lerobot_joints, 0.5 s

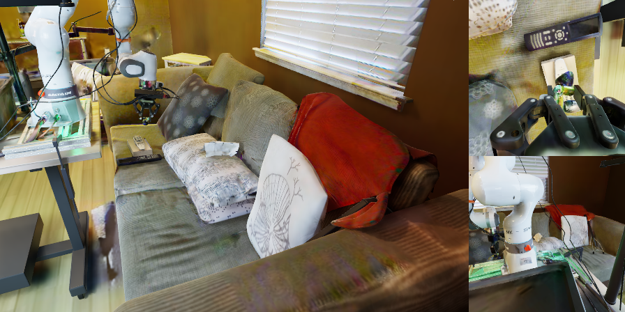R joints 22 34 4 -147 22 173 -78, 328 159 -175, -16 3 -99, -98 14 17, 37. Camera 194 -1394 424, 33 81 -48, 92 -38 0
{"j1.pos": 22.1, "j2.pos": 34.2, "j3.pos": 4.0, "j4.pos": -146.6, "j5.pos": 21.9, "j6.pos": 172.9, "j7.pos": -78.1, "grip.pos": 42}

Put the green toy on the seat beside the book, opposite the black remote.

{"j1.pos": 32.1, "j2.pos": 39.2, "j3.pos": 3.6, "j4.pos": -140.4, "j5.pos": 22.2, "j6.pos": 175.1, "j7.pos": -70.2, "grip.pos": 28}
